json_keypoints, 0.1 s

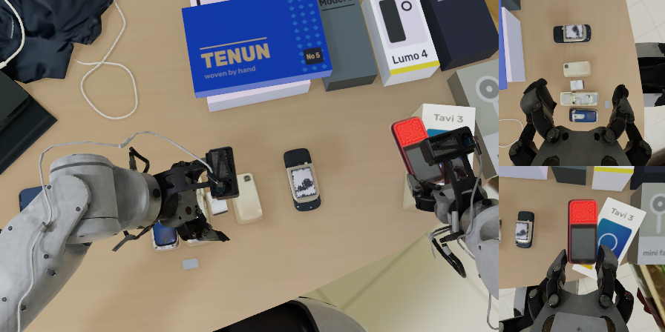R 360 -310 104, 66 9 -75, 13 -99 0, 56. L 371 38 116, 1 -65 -76, -100 -1 -1, 107. Camera 230 12 910, 23 -4 -97, -17 -99 0
{"right": {"points": [280.9, -320.9, 193.9, 354.9, -272.7, 104.1, 365.0, -348.2, 104.2]}, "left": {"points": [370.3, 115.5, 207.6, 308.0, 37.3, 115.7, 434.9, 38.5, 116.4]}}

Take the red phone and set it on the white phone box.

{"right": {"points": [276.6, -338.1, 193.4, 358.8, -315.4, 103.7, 353.2, -375.6, 103.7]}, "left": {"points": [369.8, 115.1, 207.5, 306.8, 36.8, 116.0, 434.7, 37.9, 116.3]}}
